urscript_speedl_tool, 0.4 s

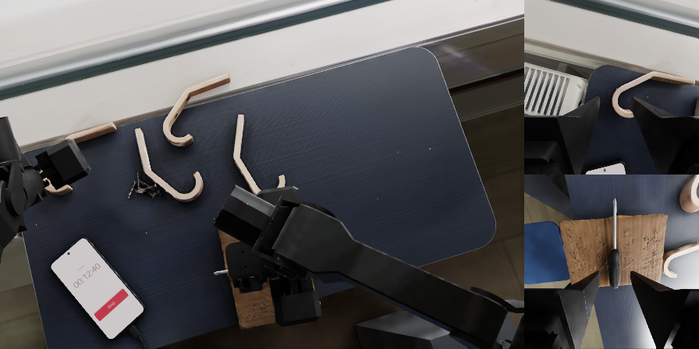R 30 818 69, -8 100 -1, -16 0 99, 44. L -369 848 203, -20 91 36, 87 -1 50, 46. Camera 904, 0 97 24, 100 0 0

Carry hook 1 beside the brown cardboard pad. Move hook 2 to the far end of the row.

speedl(in_tool([0.003, 0.003, -0.030, 0.00, 0.00, 0.01]), a=5) # right
rq_move(122) # right
speedl(in_tool([0.000, 0.000, 0.000, 0.00, 0.00, 0.00]), a=5) # left
rq_move(121) # left
